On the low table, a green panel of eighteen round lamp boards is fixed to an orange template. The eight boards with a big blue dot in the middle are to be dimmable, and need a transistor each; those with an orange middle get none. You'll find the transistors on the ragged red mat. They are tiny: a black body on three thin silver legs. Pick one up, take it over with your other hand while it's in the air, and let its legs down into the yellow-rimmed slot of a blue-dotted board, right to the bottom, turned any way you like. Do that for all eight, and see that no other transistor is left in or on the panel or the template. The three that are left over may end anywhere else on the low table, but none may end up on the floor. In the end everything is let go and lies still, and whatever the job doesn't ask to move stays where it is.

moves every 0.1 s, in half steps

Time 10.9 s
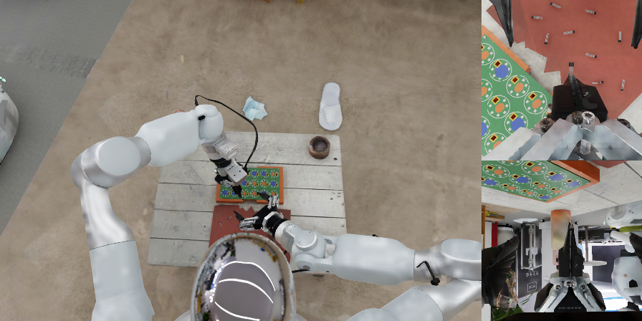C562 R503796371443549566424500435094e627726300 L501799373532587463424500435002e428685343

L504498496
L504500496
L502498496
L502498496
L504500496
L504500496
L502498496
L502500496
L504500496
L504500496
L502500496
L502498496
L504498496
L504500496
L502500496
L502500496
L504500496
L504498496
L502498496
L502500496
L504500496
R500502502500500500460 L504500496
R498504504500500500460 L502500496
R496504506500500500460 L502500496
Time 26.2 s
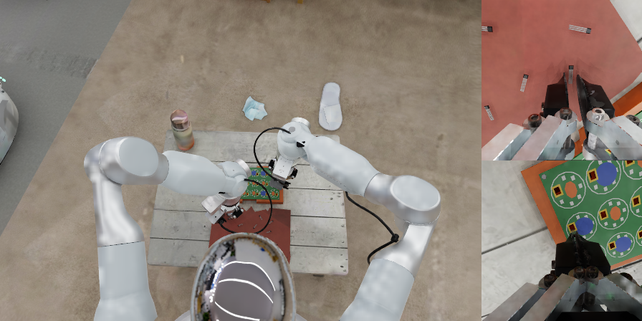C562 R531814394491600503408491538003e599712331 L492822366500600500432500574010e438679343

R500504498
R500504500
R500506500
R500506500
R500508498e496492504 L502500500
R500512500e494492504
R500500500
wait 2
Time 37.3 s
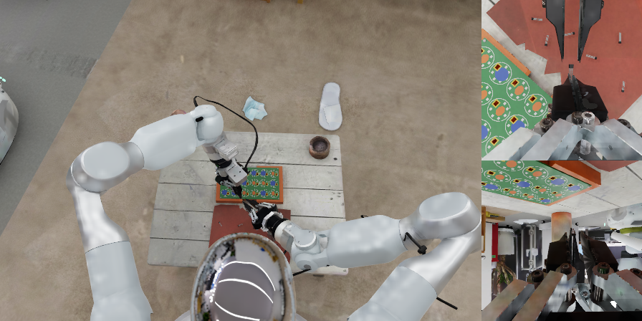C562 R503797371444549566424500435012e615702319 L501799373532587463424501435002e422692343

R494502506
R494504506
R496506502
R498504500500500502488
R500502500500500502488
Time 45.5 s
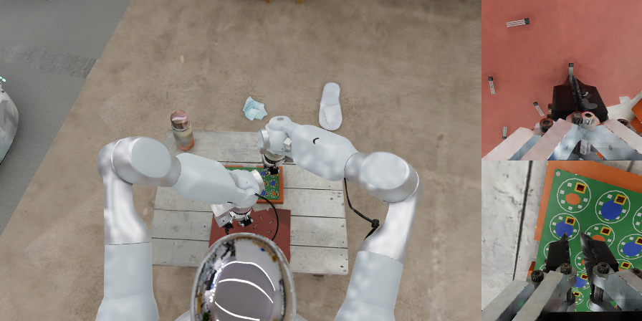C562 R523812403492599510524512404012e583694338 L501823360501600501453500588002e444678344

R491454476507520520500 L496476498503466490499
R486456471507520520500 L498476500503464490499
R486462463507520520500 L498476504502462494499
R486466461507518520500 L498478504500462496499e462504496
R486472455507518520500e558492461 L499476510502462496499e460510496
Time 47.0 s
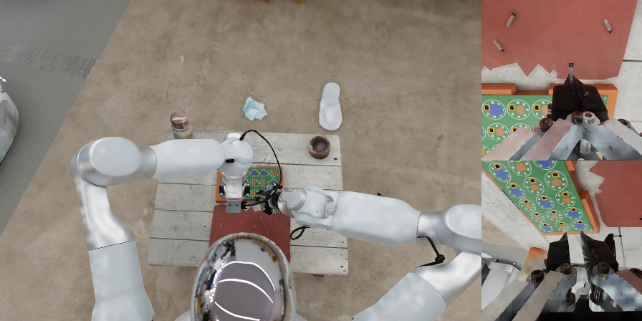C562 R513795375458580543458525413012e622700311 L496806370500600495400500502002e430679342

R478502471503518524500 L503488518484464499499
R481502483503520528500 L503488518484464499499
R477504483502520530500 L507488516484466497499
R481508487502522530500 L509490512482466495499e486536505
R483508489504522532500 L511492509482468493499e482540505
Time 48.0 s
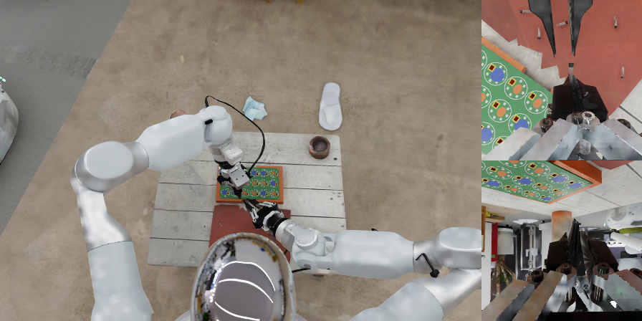C562 R504796371444550566424501435012e626719305 L500801373523591466417500444002e424692344

R494508500 L506490498483474487499
R496502504e500510498 L504494498490486493499
hold
hold
hold
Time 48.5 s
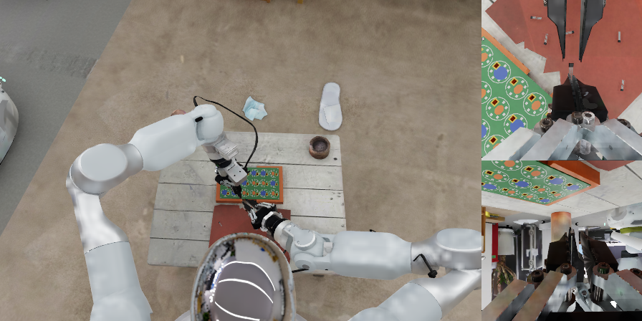C562 R503797371444549566424500435012e625721305 L501799373531587463424500435002e421695343

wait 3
R498500502
R496502506
R496504506
R496504504
R496502500500500500488
R496500500500500502488
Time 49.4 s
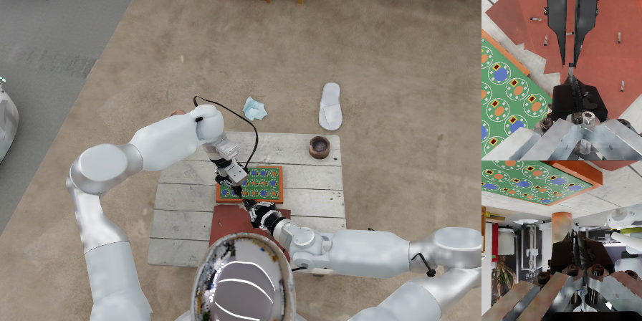C562 R502798373444550566424500435007e625722305 L501799373532587463424500435002e421695343

R498500500500500502493
hold
hold
hold
L498500500500500500514
R500498500 L498500500500500500509
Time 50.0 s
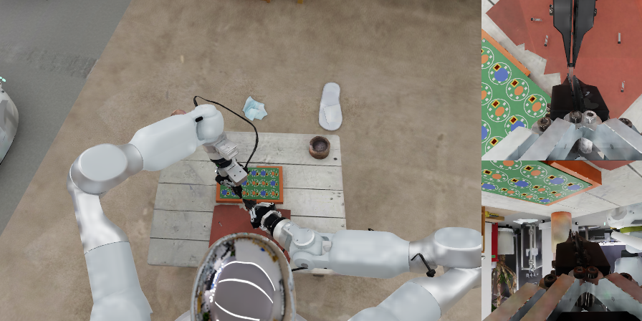C562 R502798373443549566424500435003e625721305 L501799373532587463424500435006e421694343

R508494502500494494498 L492496500508512506506
R514490501497490488498 L486492503515526511500
R519488513497486484498 L492490492519534511500
R515488519499480482498 L491496482519534511500e520456499
R520492529499480480498 L491500476519534509500e516458495
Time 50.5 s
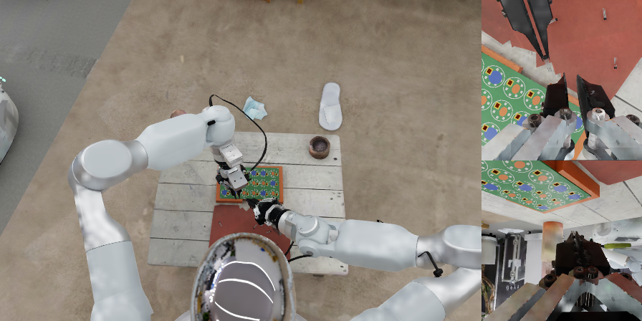C562 R504798373442557558432505427003e626716304 L498798373518593469412501453010e424688343

R520494531499482478498 L493502476519534509500
R516494533499482478498 L493504476518534507500
R510494532499480480498 L497504476518536505500
R510494532499480480498 L497504474516536503500
R512496531499480480498 L499506474516534503500
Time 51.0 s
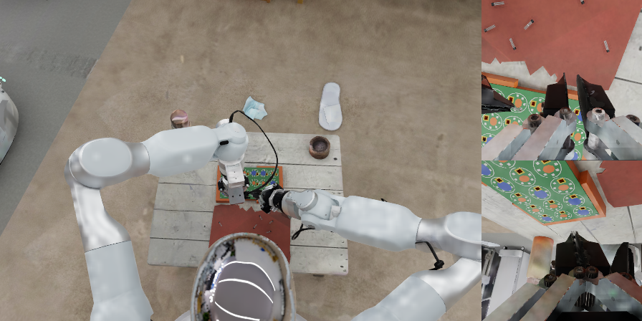C562 R508798379445571544450514414003e623706309 L496800368504599484401502485010e425681341

R510496532499480478498 L497508474518534503500e486498495
R510498532499480478498 L499508474518536501500e480502495
R504496532499480480498 L505506472514536497500
R506498532499480478498 L505506472514538497500
R506500530499480478498 L503506476514538497500
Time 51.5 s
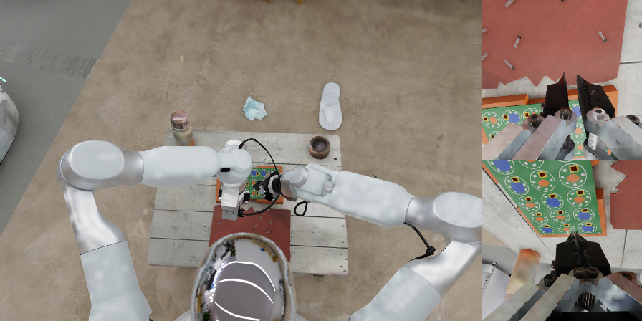C562 R511799385452582531471519406003e616698318 L496802364501600500402501518010e422680340

R506500530499480478498 L503508474512538497500
R506500530499480478498 L501510476512536495500
R506500532499480478498 L501510474510536495500e472512494
R506502532499480478498 L499512472508538496500
R506502530499480478498 L505512472506540496500
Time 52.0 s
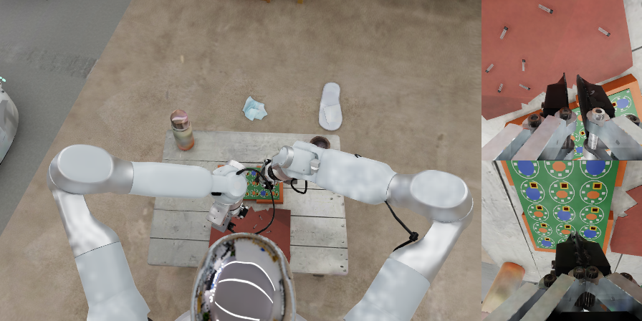C562 R512801390464591521492519402003e604690327 L496804359506599509414501551010e417682338

R504502530497480478498e432458536 L503510474504538496500
R504504530497480478498e428460534 L503510476502538498500
R506504532501480476498 L501512476500538498500e500490498
R505504528499480476498 L501514476500538498500e508482498
R503506526499480478498 L495512480502538502500
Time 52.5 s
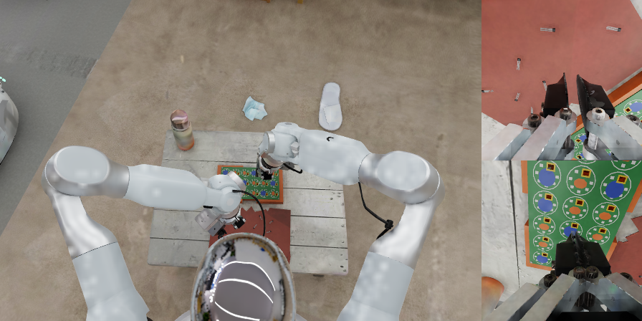C562 R514803396479597512514515402003e587684334 L497807354511599508437501578010e415681338

R503506528499482478498 L497512480500540502500
R503510524499482476498 L501512478500540500500
R501510526499480476498 L503512480500538500500e520474501
R501512522499486482498 L503512478500538500500e536460502
R501514522499492488498e471526514 L495512484502538502500
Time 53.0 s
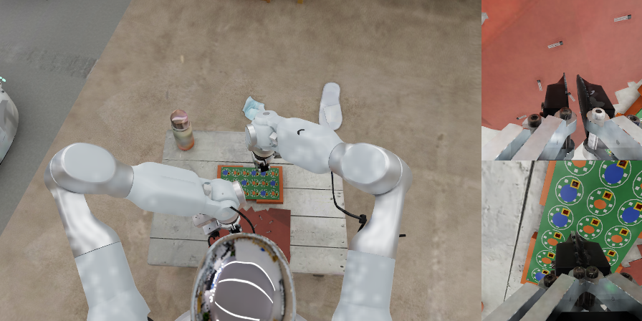C562 R515805402495600509531510405003e572683339 L497810350514599505469500595010e419678338

R503520514500496492498e493534510 L493514482500538504500
R496520508 L497514480498540504500e546466504
R496518502 L499514486500538504500e562454503
R498514504 L492512496502538508500
R498514502 L494512496500538508500
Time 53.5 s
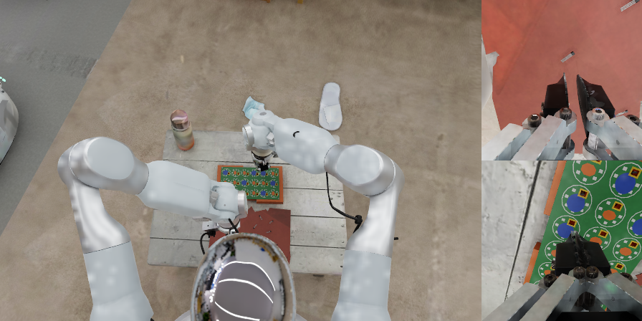C562 R516809404497600509531509405003e571688341 L497813346511599500501500600010e428672339

R498516500e506528504 L498510496500538506500e552474501
R498516500e508532504 L496510498502538506500e552476499
R496516496 L494510500502540508500
R498512498 L496512500500538506500
R498510500 L498512502502538506500
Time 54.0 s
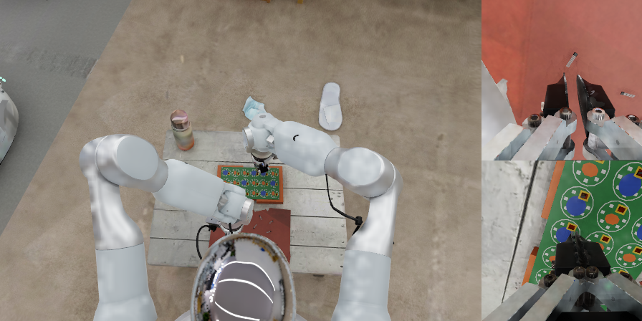C562 R516812404498600508532509406003e572693341 L497816345506600498537500593010e440668339

R498506500e504516502 L496508502502522504500e502510506
Re504514502 Le486514505
R496500496
hold
hold
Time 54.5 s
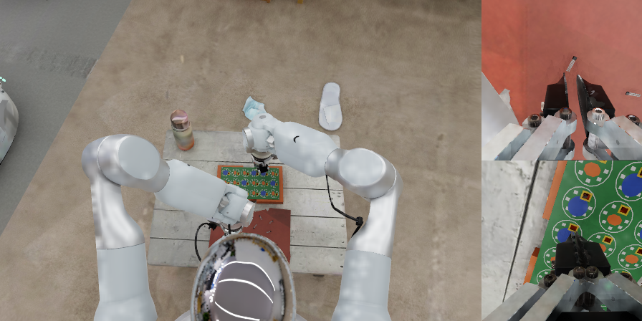C562 R515813404497600509531509406003e573694341 L497817345504600498546500589010e441669340

hold
R500502498 L500504500500506502500
R502502500 L500508500500514502500
R502504500 L498510500502522502500e494516506
R502506500 L494512502502526502500e486522509
R500506500 L502510496500528502500
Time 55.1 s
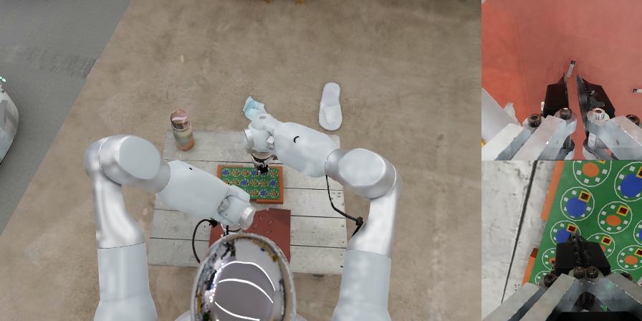C562 R516813404497600508531509405003e573695341 L496819345502600499558500581010e440671341

R500506500 L502508498502528502500
R500506502e502516502 L498508500502528504500e492518506
R500508502e502518502 L494508500502528504500e480526509
R498510500 L504508498500520500500
R500512500 L502508498500514500500
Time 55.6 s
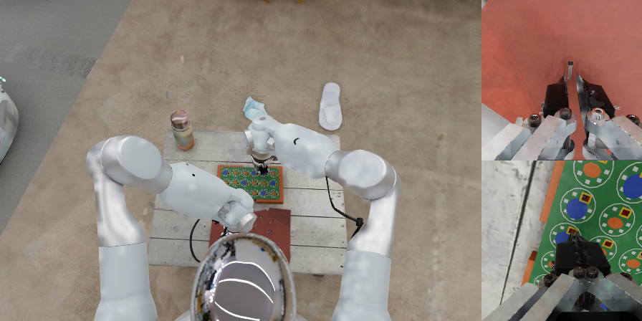C562 R516815404497600509532509406003e574697341 L497821345500600500577500564010e440675342

R500512502 L500508500500506500500e478526507
R500514502 L498508498e466534508
R500512502 L504504498
R500510500 L504502498
R500506500 Le488514503
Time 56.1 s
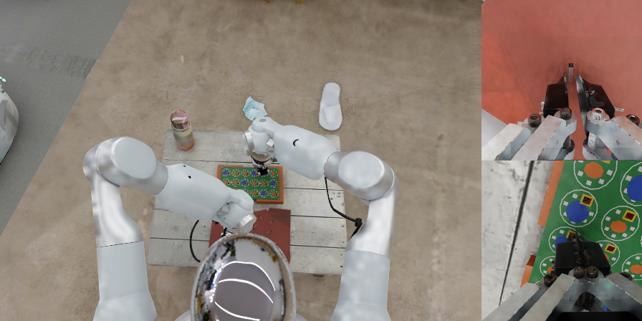C562 R516817404497600508531509405003e573699341 L497822345500600500578500563010e437679343

Le488512503
hold
hold
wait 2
R500500500500500498514 L500504500
R500498500500500498511 L500510500
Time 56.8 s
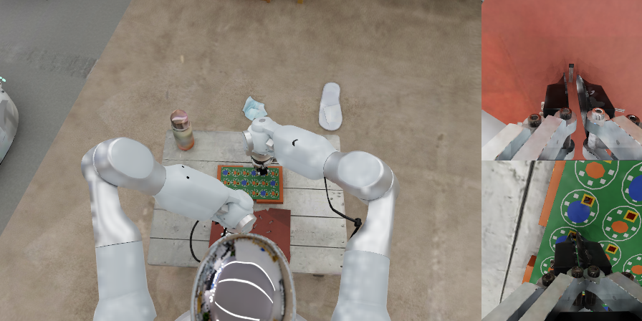C562 R515817405498600509531509406007e573699342 L497823345500600500578500563010e435681344

R500492500500500500508 L500508500500502500491
R502488496 L500506500500502500491
R502488496 L500504500500500502495e490514503
R500484500500502502500 Le488514503
R500482498500504504500 L498500500
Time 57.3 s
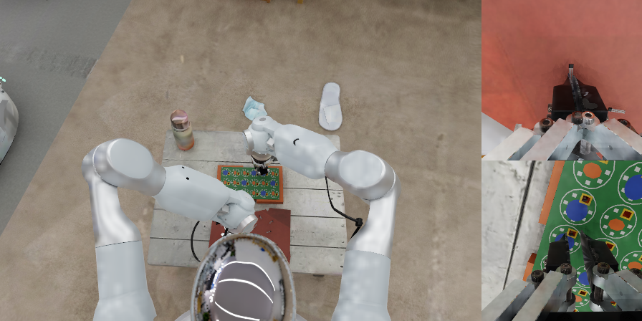C562 R516816404497600509531509405012e574698341 L497823345499600500578500562002e435683344

R498480500500506506500
R498484502
R498490502
R498494500
R498494500
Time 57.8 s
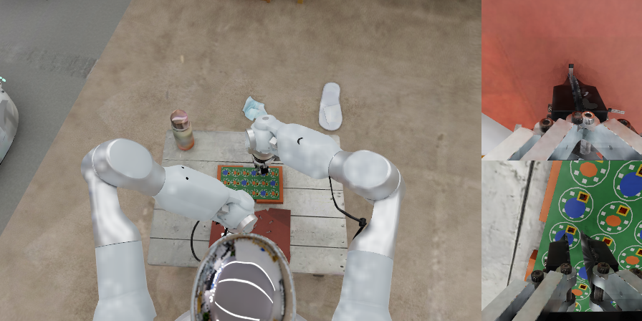C562 R516814404496600509529509405012e576697341 L497823345500600500578500563002e434683344

R498494502
R498494502
R498494502
R498494502
R498494502
R498494502
R498496502
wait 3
R500490498502504506500 L500488502500484498499
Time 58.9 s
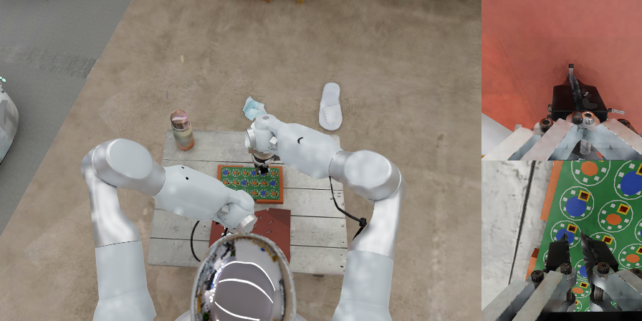C562 R515813404495599509528510405012e577697340 L496823345499600500577501564002e433683344

R498482496503510512500 L500478504498468496499
R500478492503514514500 L509470512498462494499
R499478490503512514500 L511470519500462494499
R499480486501512514500 L511472525500462492499
R499482486503512514500 L510474530500462492499
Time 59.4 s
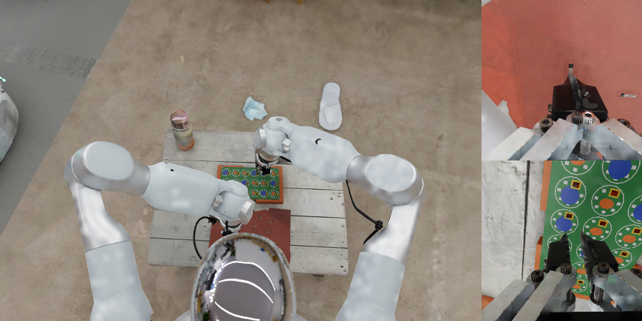C562 R515808402484598513515515402012e587696337 L496816349503600498551500586002e424684342

R497484486503512514500 L508476534500462492499e485484491
R497484482501512514500 L510478534500462492499e493476490
R497486480501512514500 L502478542502460494499
R497490478503512514500 L502480540502460492499
R497492478503512514500 L508480538502460492499e486492493
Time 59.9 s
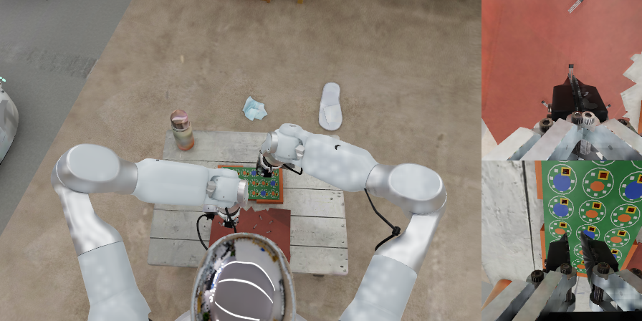C562 R514804400475595518503520402012e597697332 L496812356509600500521498598002e419683340

R497492476501512514500e533494478 L508482536502462492499e496484494
R497492476501512514500e531490478 L502482540504462494499
R501490478503512512500 L500484538502460494499
R501490478503512514500 L508482536500460492499e504480496
R497492476501512516500 L506480540502462494499e508476496
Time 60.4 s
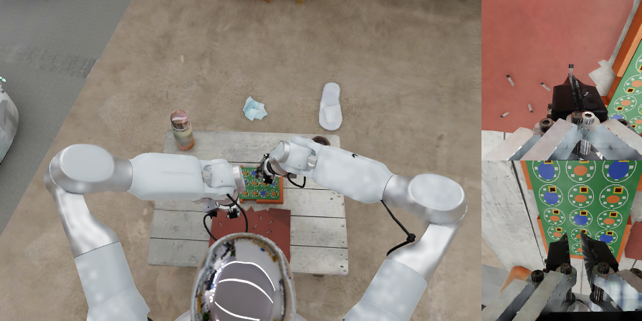C562 R513801395465590525488522403012e606698326 L498808364516599505481498598002e417680338

R499494474501512514500e531498476 L500482540502462496499
R499494474501512514500e527492479 L502484534500460496499
R499494474503510512500 L506484530500460496499e514478497
R499492478503512514500 L507484524500462496499e528462499
R497496472501512514500 L497484524500462500499
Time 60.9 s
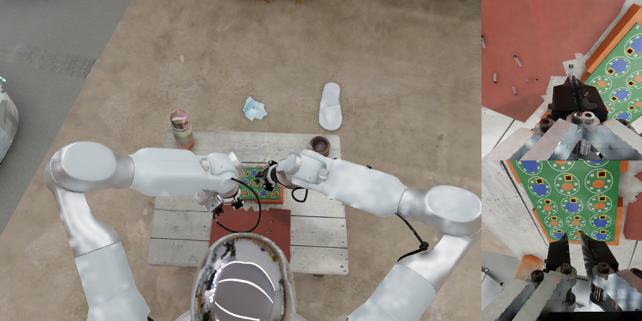C562 R512798390457585531474522406012e614699320 L498804370516598509447501585002e419676338

R499498472501512514500e527504475 L497486522498460500499
R497498472501512514500e523502477 L501486520498460500499e534466498
R501496474503510514500 L503486518498462500499e540460498
R497496474503510514500 L497484520498462502499
R496500470501512514500 L499486518496460502499
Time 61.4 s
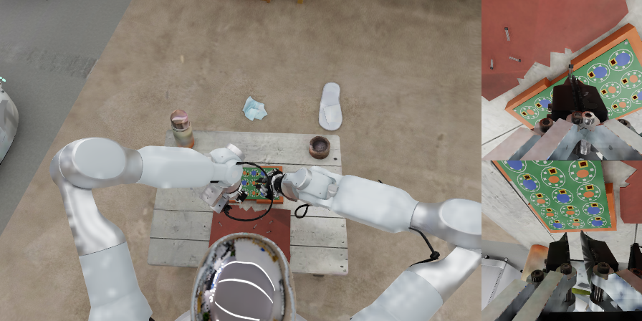C562 R512797385451578539461520410012e621702313 L498801373512599511420503560002e426670337

R494498470501512514500 L505484512494462502499
R497500472501512514500 L504482508494464502499
R495500472501512516500 L502486508492464504499
R494502470501512516500 L498492508488464505499
R494502470501512514500e515514477 L501496510486464505499e509520512
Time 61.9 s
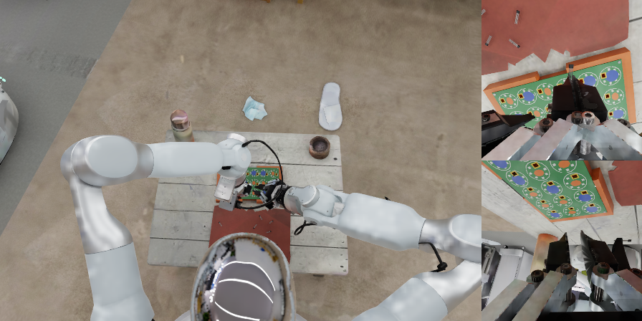C562 R511795380446571546450517415012e625707307 L499799373507600505406505533002e431667338

R494502470501512514500 L499496512486462505499e499530514
R492502470501512514500 L508498506484464501499
R492506470499512514500 L508496506484466501499
R488506471499512514500 L506498506484466501499
R489504475501512514500 L504500508484464501499e491542515
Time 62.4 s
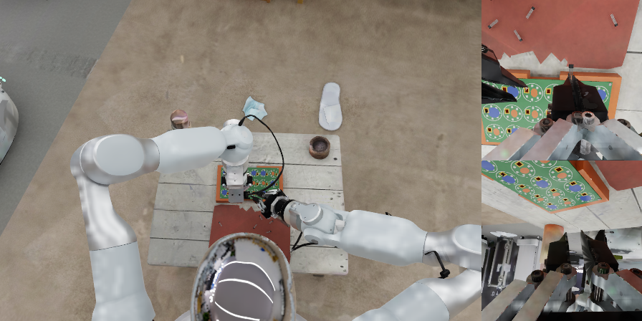C562 R509794375443562555438511423012e628711303 L498799373503599490400503497002e433673341

R487504475501510514500 L504502506482464501499e483554515
R487506477501512514500 L512500501480466497499
R487508481501512514500 L512500505482466495499
R485510481499512514500 L508500508482466495499
R485510485501512514500 L506500504482468495499e482542507
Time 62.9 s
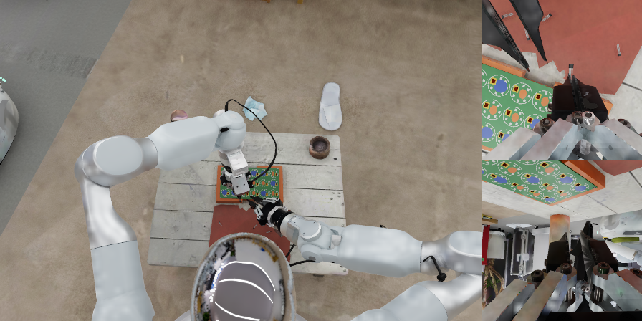C562 R506794372443553563428505431012e628717301 L499799373511596474406501466002e430683343

R483510487501510514500 L506500506482466495499e478544505
R483514489499508510500 L510500503479466491499
R486516495498506506500 L508498506481468489499
R490512499 L504498506483468489499
R494510502 L504498504483468487499
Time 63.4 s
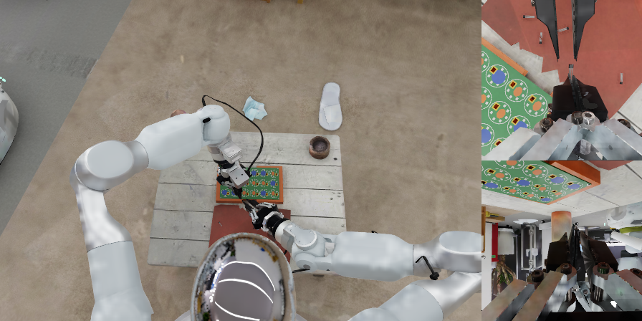C562 R503797371443549566424500435012e626722303 L501799372527589464420500440002e424691343

R496504502 L502498504490480493499
L500498504498494498499
L506496502
L506496502
L506496502
L504496502
L504496502
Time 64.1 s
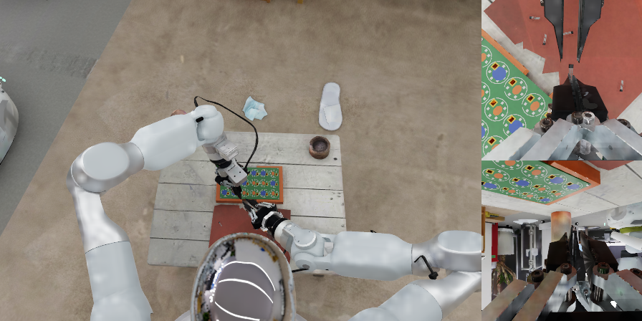C562 R503797371443549566424500435012e626722304 L501800373531588463424500435002e422693343

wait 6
R498502502
R496504506
R496504506
R496504504
R496502502500500500488
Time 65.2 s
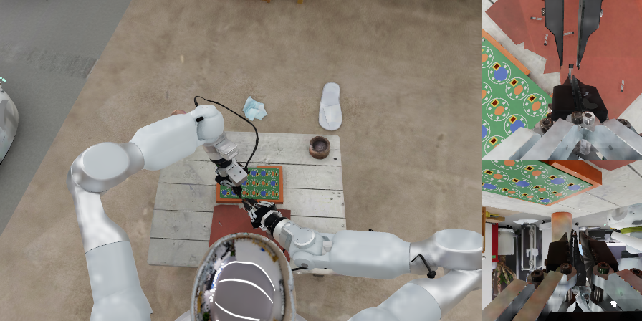C562 R502798372444549566424500435010e625723305 L501799373531588463424500435002e422693343

R498502500500500500488
R498500500500500500493
hold
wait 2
L500500498500500500514
L500500500500500500509
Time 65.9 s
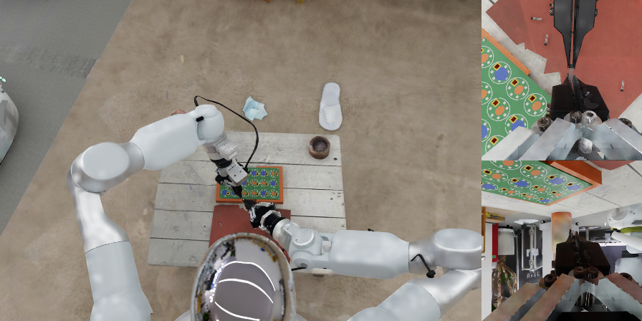C562 R502798373444549566424500435003e625723305 L501799373531588463424500435003e422693343

R510496495499490490498 L496496502508506500506
R520492493497482482498 L492494506516512499500
R532484508497478476498 L490490503524518499500
R537486516497474472498 L488492499530520498500
R538488528499474472498 L489490491530522498500
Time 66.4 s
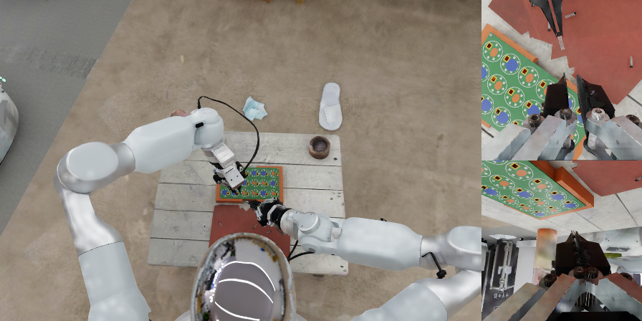C562 R506798370442562553437508423003e627714303 L499798376529593476417512445010e418687340

R538492534499476472498 L487492487530524498500
R536496536499476472498 L489494485530524498500
R532498536499474472498 L489496483530522498500
R530502534499474472498 L491496480530524498540
R528506535499474472498 L489496481530524500540
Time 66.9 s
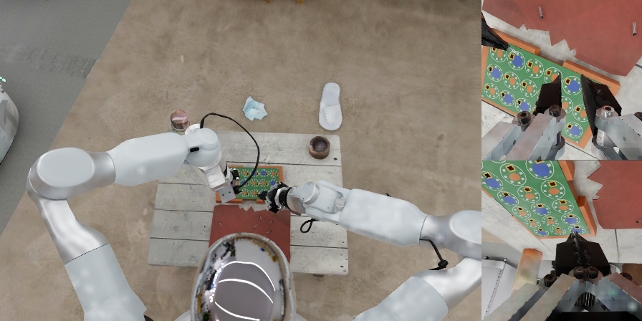C562 R515800377450579535464518409003e624702309 L496796375527596501408526472027e408679333

R526510533497474472498 L491496480530522500540
R526512533496474470498 L491498478530522498540
R524514533496474470498 L491500476530524498540e456504472
R522516529496474470498 L491500474528524499534e456508472
R519518525496474470498 L497498474528524497520
